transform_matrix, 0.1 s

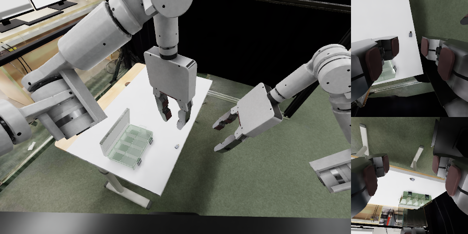R 461 -189 93, 4 42 -91, -100 9 -1, 101. L 466 4 199, 0 -5 -100, -61 -79 4, 57. Base. Head 0 50. Camera 60 -1 717, 64 0 -77, 2 -100 1
right matrix: -0.082 -0.996 0.045 0.461 -0.902 0.094 0.421 -0.189 -0.424 -0.006 -0.906 0.093; gripper: 0.101
left matrix: 0.792 -0.610 0.004 0.466 -0.609 -0.792 -0.051 0.004 0.034 0.038 -0.999 0.199; gripper: 0.057
base: 0.000 0.000 0.000
head: 0.001 0.871

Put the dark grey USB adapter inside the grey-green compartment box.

right matrix: -0.081 -0.996 0.045 0.460 -0.900 0.093 0.426 -0.187 -0.428 -0.006 -0.904 0.094
left matrix: 0.776 -0.631 0.016 0.463 -0.629 -0.776 -0.046 -0.015 0.041 0.026 -0.999 0.166; gripper: 0.056
head: 0.000 0.870
